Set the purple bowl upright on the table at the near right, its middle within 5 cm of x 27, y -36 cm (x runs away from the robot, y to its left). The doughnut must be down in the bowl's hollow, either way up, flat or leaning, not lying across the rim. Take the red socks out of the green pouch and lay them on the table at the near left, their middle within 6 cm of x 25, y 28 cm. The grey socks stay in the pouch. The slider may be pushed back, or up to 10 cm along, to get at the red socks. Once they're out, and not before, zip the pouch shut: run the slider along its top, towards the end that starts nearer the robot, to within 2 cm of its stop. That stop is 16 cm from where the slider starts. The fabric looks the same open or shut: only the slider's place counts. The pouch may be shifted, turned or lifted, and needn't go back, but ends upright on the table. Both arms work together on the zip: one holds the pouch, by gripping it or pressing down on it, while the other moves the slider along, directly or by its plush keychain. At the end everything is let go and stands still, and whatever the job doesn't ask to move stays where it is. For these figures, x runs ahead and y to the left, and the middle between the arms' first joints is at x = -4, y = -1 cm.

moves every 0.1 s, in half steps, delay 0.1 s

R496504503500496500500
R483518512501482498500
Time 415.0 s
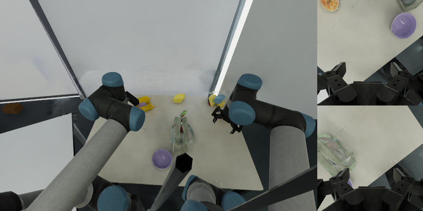C547 R579656355498600500571501430085 L453658362500600499571499430085

R461538521503462495500
R437560530502440492500
R415578531502424490500
R392592527503410488500
R371604516504398486500
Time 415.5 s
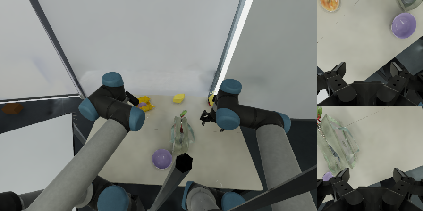C547 R565669362504600504595497470085 L453658362500600499571499430085

R354610500505390485500
R344614479505386485500
R342612456506384483500
R346610434506384483500
R356602412507386481500
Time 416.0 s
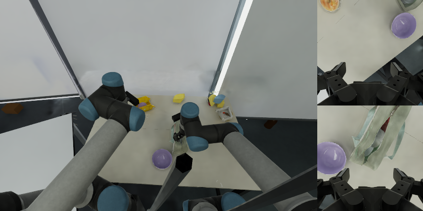C547 R533691359508599515586486549085 L453658362500600499571499430085

R373592398508394484500
R395580395508404484500
R418568397509416486500
R439554409506430487500
R460540426504448491500
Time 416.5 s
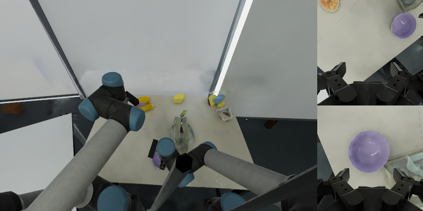C547 R506710335503596528519472594085 L453658362500600499571499430085

R478526452503468493500
R495514478502486496500
R502508492
R504506495
R504506495
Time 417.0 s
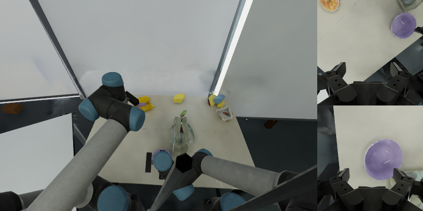C547 R502713330501595530505470595085 L453658362500600499571499430085

R504504495
R504504495
R502502496
hold
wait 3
R500512500500500500478
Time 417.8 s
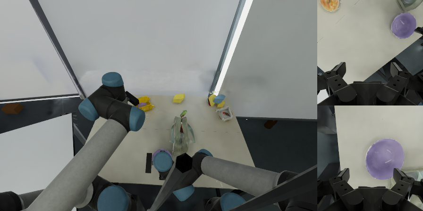C547 R503714329502596529505471595085 L453658362500600499571499430085

R500524500500500500478
R498534499500500500479
R498534499500500500494
R498534499
R500532500500500500485
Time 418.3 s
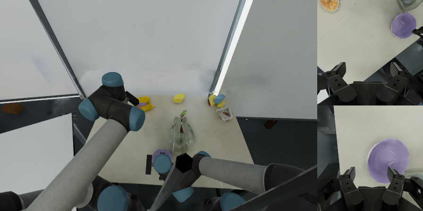C547 R503720329502596529505471595063 L453658362500600499571499430085

R499532502500500500485
R498532504500500500486
R498534504
R500534504
R502534505500500500495
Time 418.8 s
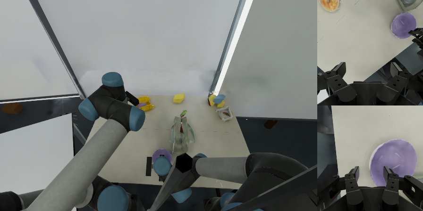C547 R502726330501596529505470595048 L453658362500600499571499430085

R503532508500500500495
R502532510500500500495
R499532511
R500532509
R499520506
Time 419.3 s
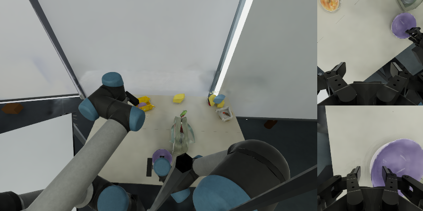C547 R502734332502595530505470595043 L453658362500600499571499430085

R501508503
R499502502500502500460
R499502502500502500460
R499500502500500500460
R499500502500500500474
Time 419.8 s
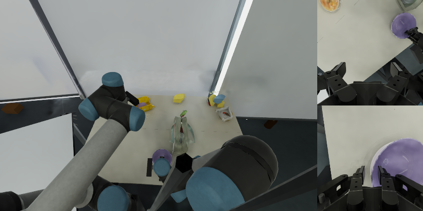C547 R503736332502596530505470595011 L453658362500600499571499430085

R499500502500500500490
R500500500500500500493
R500500500500500500493
R500500500500500500493
hold
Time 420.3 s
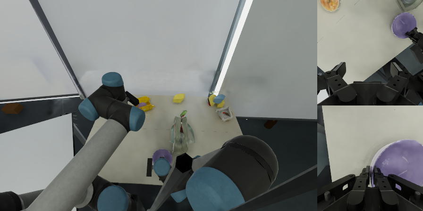C547 R503736332502596530506470595007 L453658362500600499571499430085

hold
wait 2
R500458500500504500493
R500414500500508500493
R499380502500520500493
R499382502502526501493
